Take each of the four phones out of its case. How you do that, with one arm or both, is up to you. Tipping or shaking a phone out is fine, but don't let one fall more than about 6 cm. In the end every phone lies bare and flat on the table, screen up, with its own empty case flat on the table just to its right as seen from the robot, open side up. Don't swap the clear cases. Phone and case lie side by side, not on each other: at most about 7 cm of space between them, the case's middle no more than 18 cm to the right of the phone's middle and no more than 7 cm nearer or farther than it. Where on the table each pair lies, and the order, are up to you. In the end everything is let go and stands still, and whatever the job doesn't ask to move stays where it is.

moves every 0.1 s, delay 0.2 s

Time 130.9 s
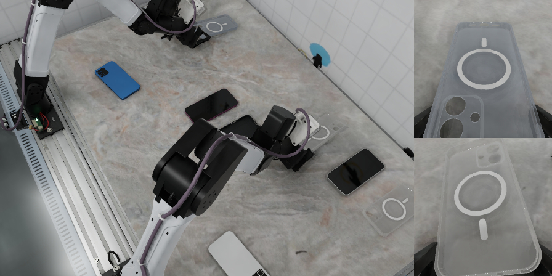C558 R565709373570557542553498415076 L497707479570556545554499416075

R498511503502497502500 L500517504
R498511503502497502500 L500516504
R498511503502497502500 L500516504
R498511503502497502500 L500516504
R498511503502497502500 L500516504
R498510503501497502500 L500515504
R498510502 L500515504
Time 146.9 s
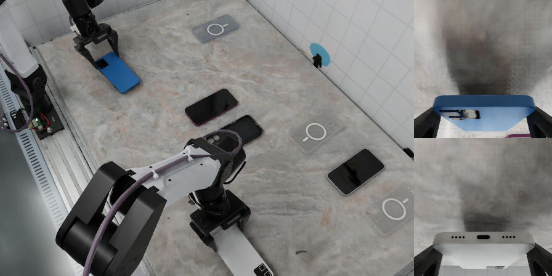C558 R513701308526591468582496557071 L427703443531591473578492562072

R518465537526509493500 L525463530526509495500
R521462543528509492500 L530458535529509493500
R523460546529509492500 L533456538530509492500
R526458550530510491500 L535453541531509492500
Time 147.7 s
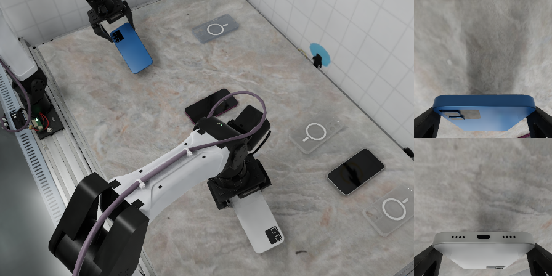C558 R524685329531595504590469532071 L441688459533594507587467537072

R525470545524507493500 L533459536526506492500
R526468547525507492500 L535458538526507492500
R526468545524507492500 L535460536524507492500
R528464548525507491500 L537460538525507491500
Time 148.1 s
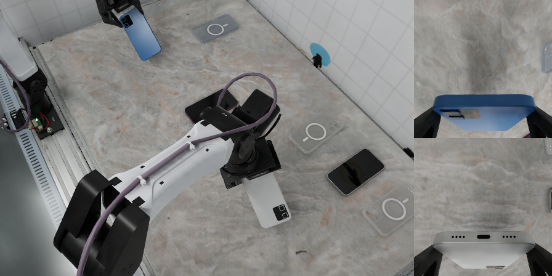C558 R529681339534592517591463519071 L447681466537590522588459524072

R529462551527507491500 L538459538527507491500
R528462548526506491500 L537459536526506491500
R528460550527506490500 L539455538527506490500
R529458552528506489500 L541451541528506489500
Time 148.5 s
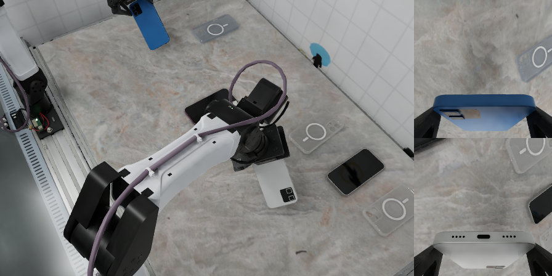C558 R535677348539588528590458506071 L454678473540585533589455510072

R528458550527506489500 L539452539527506489500
R529455553528506489500 L541450539529507488500
R530452555529507488500 L542448539530507488500
R528452551528506488500 L539448536528506488500
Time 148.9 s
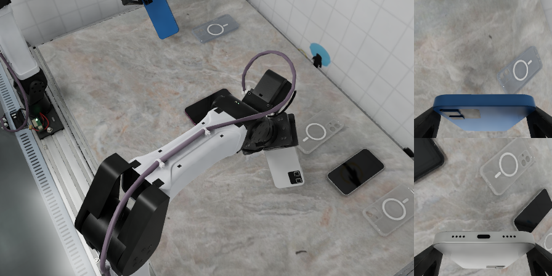C558 R541674357545581537589455492071 L462674481545578543588452496072

R527451552529506488500 L542444538529507487500
R526449555531507487500 L543442539531507487500
R520451548527504488500 L537445532527506487500
R516452541524503488500 L531448525523504488500
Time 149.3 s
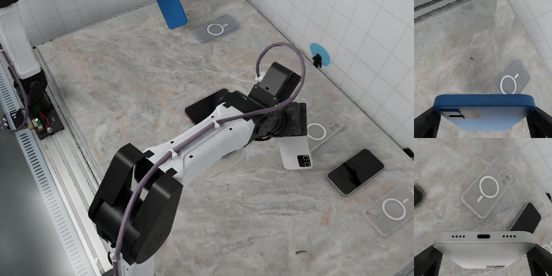C558 R549672366551573545586455476071 L469671489550569551586452481072

R519449542526505487500 L533445526525505487500
R525445550530507486500 L540441531530507486500
R522447546528506487500 L538444529528507486500
R523445548530507486500 L539442529530508485500
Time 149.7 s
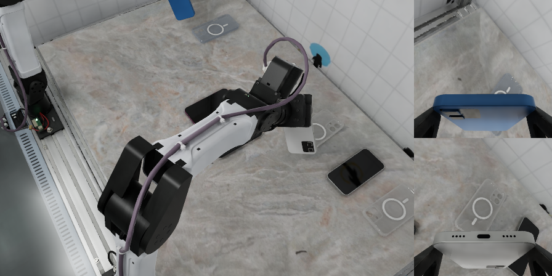C558 R553670374555565552583456466071 L475669494555561557583453470072

R524442549533508486500 L542437530532509484500
R521442543529507486500 L537437525529508484500
R520443544532507486500 L537437525531509484500
R520443544534509486500 L537437525533510484500
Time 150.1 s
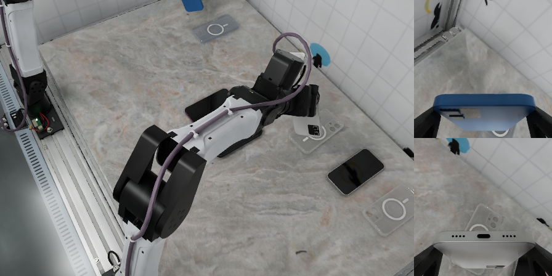C558 R558669384561555557579461453071 L483668501560551562580458456072

R523444549538510485500 L540439527536511483500
R522445550540511485500 L540442527538512484500
R520447546541511485500 L537443525540513484500
R519444543542512485500 L534440524541513483500
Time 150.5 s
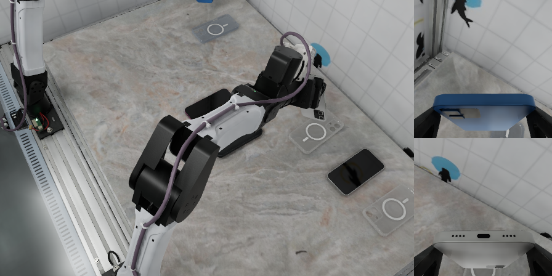C558 R564670395568542560573468440071 L491669507567537564574467442072

R517444539544512485500 L530439523542512483500
R515444536545512486500 L527439521543512483500
R511447532545512486500 L524441517543512483500
R509449528545511487500 L521444514543512484500
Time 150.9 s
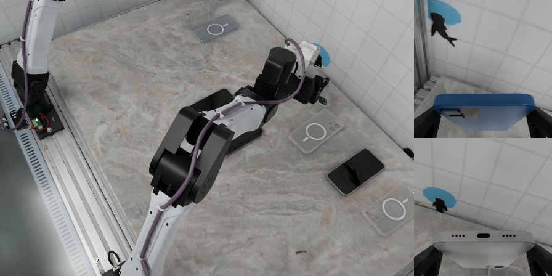C558 R570674406576525560564481426071 L499673514575521562566481427072

R499458519540509487500 L509454505538509484500
R491467510536506488500 L497464497533507485500
R479471498529504489500 L485469487526504486500
R470474490524502490500 L477475481520503487500
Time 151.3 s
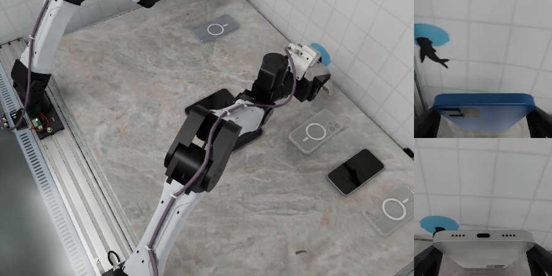C558 R573679412582509556556497417071 L502677519581504558558498419072

R469476487519502491500 L477475481516502488500
R468476486516501492500 L478475483514502489500
R468478487513500494500 L478474484513502490500
R469480488511500496500 L480478485511502491500
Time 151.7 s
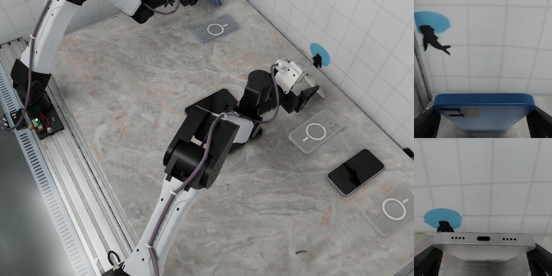C558 R567686409584502555554502416071 L495685514582501557557502418072

R471485492506499499500 L483487488505501497500
R473490494502499502500 L486495491500501502500
R473493494498498506500 L485501492496500507500
R472496495496498510500 L484505492494500511500
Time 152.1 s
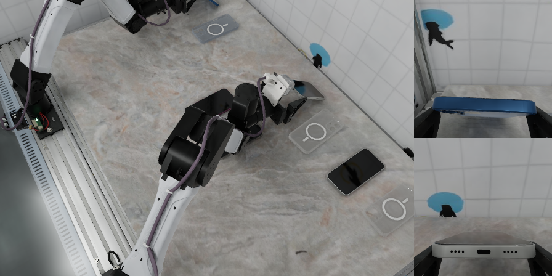C558 R560693405583505555555501416071 L489689510582501557557502418072

R475498498495498512500 L487508495492499514500
R478501500494498514500 L490511497491499516500
R481506500493498515500 L492513498490500516500
R482511499492499517500 L492518496489500517500
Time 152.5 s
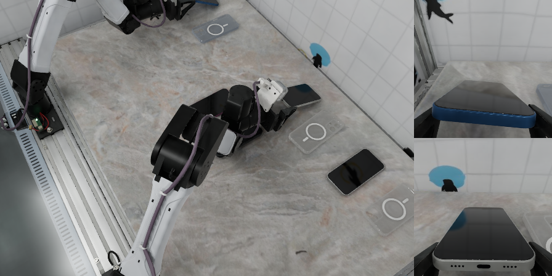C558 R555699402581521554555500417071 L485696508581516557557502418072

R485503501495498512500 L494512497492500513500
R486498503496498511500 L496508497493500512500
R488492505497498510500 L499499500495500510500
R488496505496498510500 L501492502496500508500
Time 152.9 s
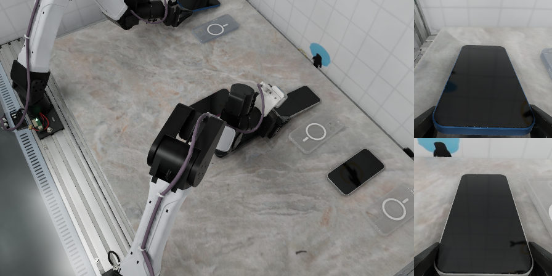C558 R553707400578538550554499416071 L482707505576537553556501417071

R489494505498498508500 L504483504499500505500
R489495505498498507500 L502487503499500505500
R489497504498498507500 L502490502499500505500
R490499504496498508500 L501493501499500506500
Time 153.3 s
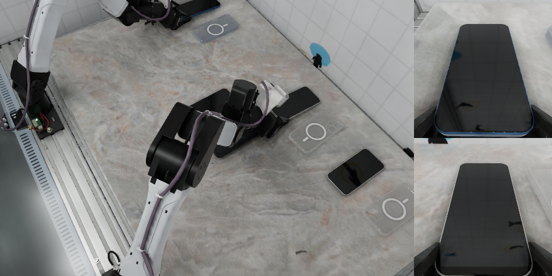C558 R552709400576545547553500415071 L482709505574546550556500417071

R489502503496497508500 L501496500498500506500
R489504502495497509500 L499499499497500507500
R488507501495497509500 L498501499496500508500
R487506502496496508500 L498501498497500507500
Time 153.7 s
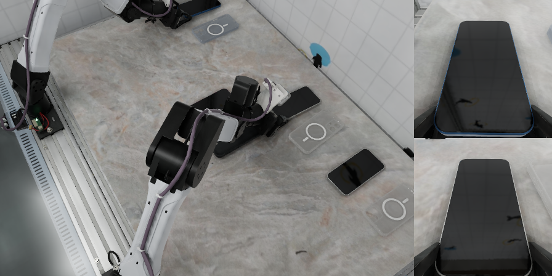C558 R552709400574549546552501414071 L482709506573549549555501417071

R486505502497496506500 L497501498498500506500
R486505502497496505500 L497501497498500505500
R486505502497496505500 L497499498499500505500
R487505502498496505500 L498499497499500505500
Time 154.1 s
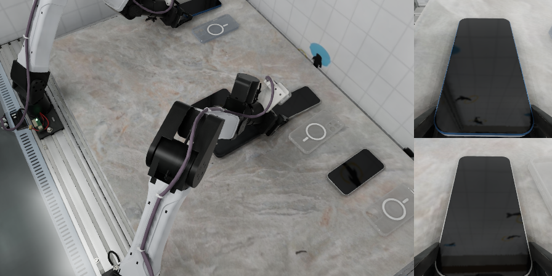C558 R552709400573551545551501414071 L483709506572550548555501416071

R487505502498496505500 L498499497499500504500
R487505502498496505500 L498499498499499504500
R487505502498496505500 L497499498499499504500
R487505502498496505500 L497499498499499504500
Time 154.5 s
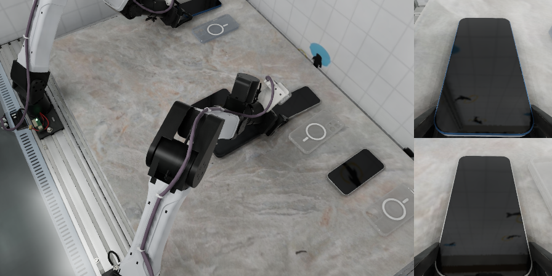C558 R552709400573551544551501414071 L483709506572551548555501416071

R487505502498496505500 L497499498499499504500
R489505501498496505500 L497499498499499504500
R491505500498497504500 L497499498499499504500
R492505500498497503500 L497499499499499504500
R494505501499498502500 L498499499499499503500
R494505500499498502500
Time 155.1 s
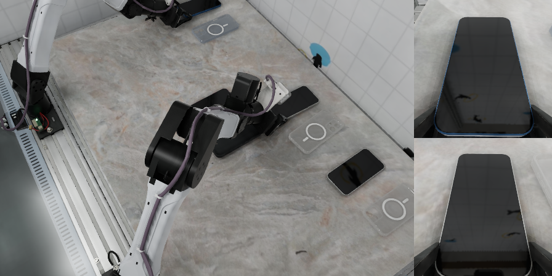C558 R551709400571554545553501415071 L482709506571552547555501417071

R494505500
R494505501
R494505501
R494505501
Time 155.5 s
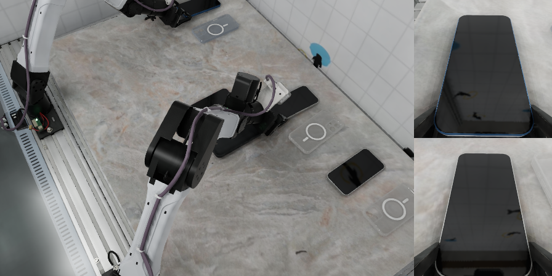C558 R551709400571554545553501415071 L482709506570553547555501417071

R494505501
R494505501
R494505500
R495505500
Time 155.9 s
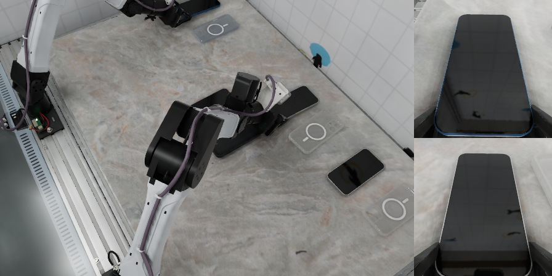C558 R551709400571554545553501415071 L482709506569554548556502417071

R495505500
R495505500
R496505500
R496505500
R496505500
R496505500499499501514 L500500500501500500514
R496505500499499501512 L500500500501500500511
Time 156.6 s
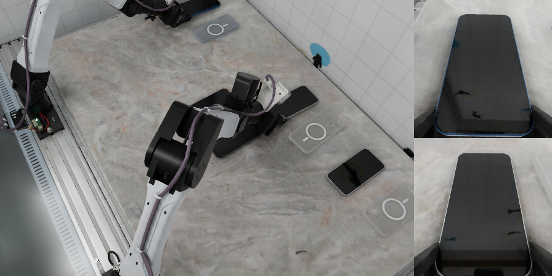C558 R551709400571554545553501415071 L482709506569554548556502417071

R497505499499500501507 L501500499500501500506
R500505496 L501502498
R500505496 L501501498
R500506496 L501501498
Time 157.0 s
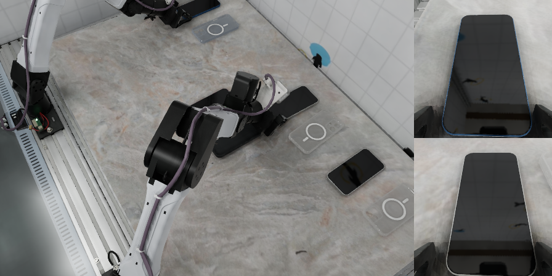C558 R550709401569555547555503416083 L481709506568554549556503417083

R486494488495500503508 L487489491497500503509
R472482479492499507508 L473477483495499506509
R469481475488499512505 L469476480491499512505
R476479478487500515500 L474475485490499515500
R486474483488502515500 L479477491489499517500
R490467485488504515500 L479479491487499518500
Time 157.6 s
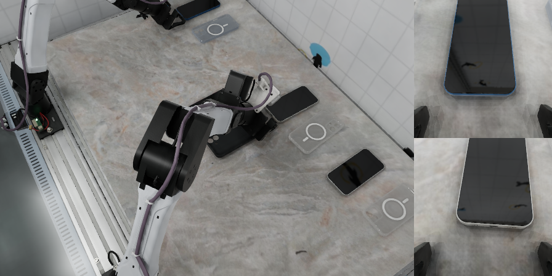C558 R538709395556571542559501419091 L474705499560568543556503417091

R493464487490504513500 L480480490488500516500
R499462491494505508500 L483482490490500513500
R503466495496504504500 L488483492492500509500
R506470497498504502500 L492484495494500507500
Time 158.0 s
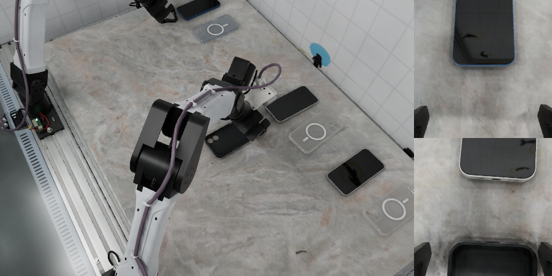C558 R531707390540586530559501419091 L468702496546582534556503417091

R510472501500503499500 L496484499496500504500
R512476503499503500500 L498486500496500505500
R513479503497503502500 L498489500494500507500
R514481504496503504500 L498493500492500509500
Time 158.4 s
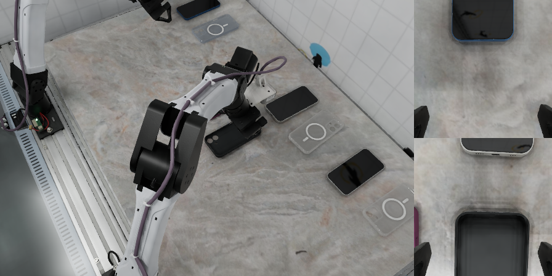C558 R526702387529593522557502418091 L463699493534590526555503416091

R516491502496503501500 L500501500493499506500
R518498498497503498500 L499512497494499504500
R519499498498503495500 L500515496495499502500
R522496503501503493500 L504512500
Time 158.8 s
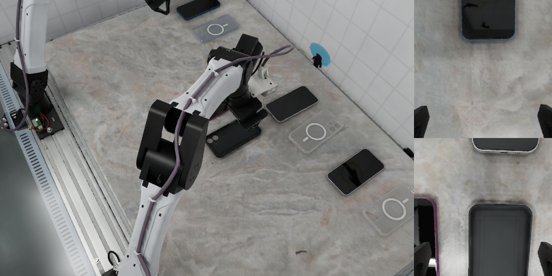C558 R524698387520596518557504418091 L462694493527594522555504416091

R525494507503503491500 L507511503
R526493510504502490500 L509510504
R527492510504502490500 L509510505
R527493510504502490500 L510509505
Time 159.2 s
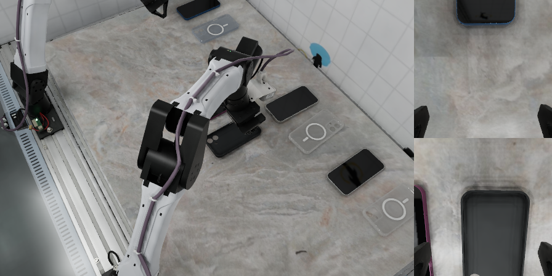C558 R523699386518597515556502417091 L460695492525595520555503416091

R527492510504502490500 L510509505
R527492511505502490500 L510509505
R528492511505502490500 L510509505
R528492511505502490500 L510509505500500497500
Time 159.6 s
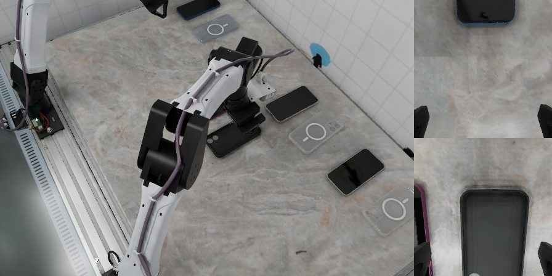C558 R523699385518597515556502417091 L460695492525595520555503416091

R528492511505502490500 L510507505500500497500
R528492511505502490500 L510503506501500496500
R528492511505502489500 L510502506501500496500
R528492511504502489500 L510503506501500496500
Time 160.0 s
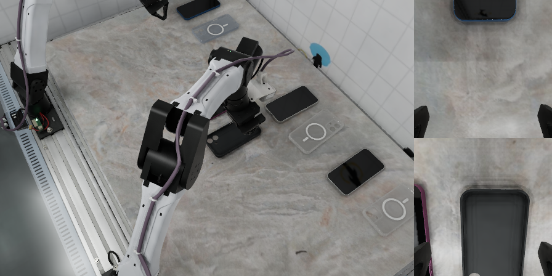C558 R523699385517597515556503417091 L460697492524595519555503416091

R528492511505502489500 L510502506501499496500
R528492511505502489500 L510502506501499496500
R528492511504502489500 L510502506501500496500
R528492511504502489500 L510502506501500496500
R528492511505502489500 L510502506501500496500
R528492511505502489500 L510502506501500496500
R528492511505502489500 L510503506501500496500
R528492511504502489500 L509502506501499496500
R528492511504502489500 L509499506502499496500
R528492511505502489500 L509497506502499496500
R500500500500500500500 L500500500500500500500
hold
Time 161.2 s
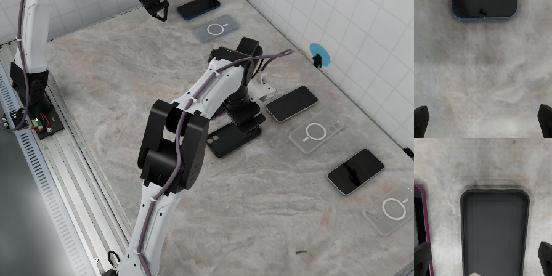C558 R523699385517597515556503417091 L460698492524595518554503416091

R503500500
R512497503501501495500
R516496506502501493500
R517495507503500492500
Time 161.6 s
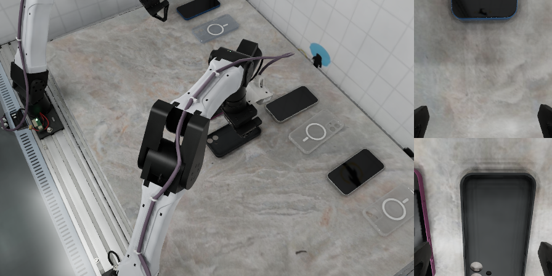C558 R519700383510599512555505417091 L460698492524595518554503416091

R519495508503500491500
R519495509504500491500
R520495509504500491500
R520495508503500491500
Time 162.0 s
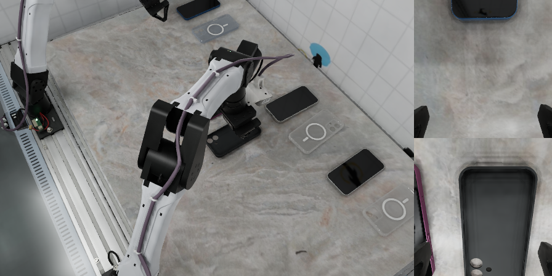C558 R518701383509599512555505417091 L460698492524595518554503416091

R520495509503500490500
R520495508503500490500
R520495508503500490500
R520495509503500490500
R520495509503500490500
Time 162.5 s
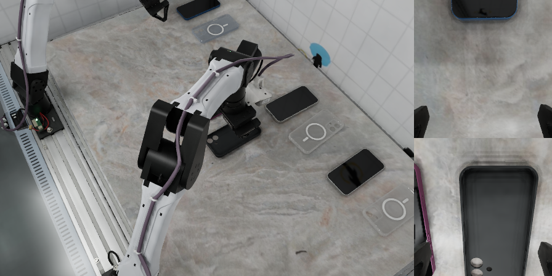C558 R518701383509599512555505417091 L460698492524595518554503416091

R520495508503500490500
R520495508503500490500
R520495508503500490500
R520495508503500490500
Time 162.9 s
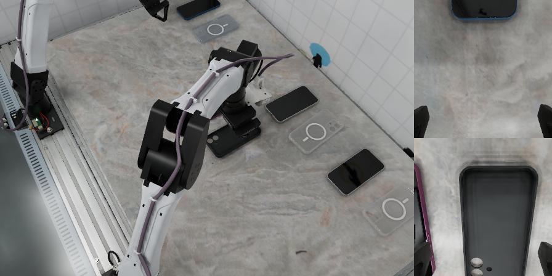C558 R518701383509599512555505417091 L460698492524595518554503416091

done
